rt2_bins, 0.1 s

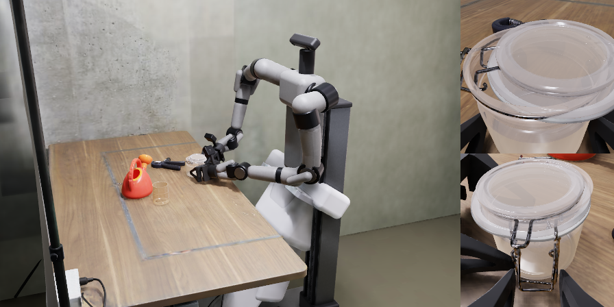R 315 -294 29, 78 52 -35, 55 -83 0, 33. L 354 -242 28, 40 -89 -23, -91 -41 0, 77. Camera 940 1687 839, -33 -88 -34, -93 36 0

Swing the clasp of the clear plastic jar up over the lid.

0 128 128 128 128 128 128 176 128 128 128 128 128 128 55
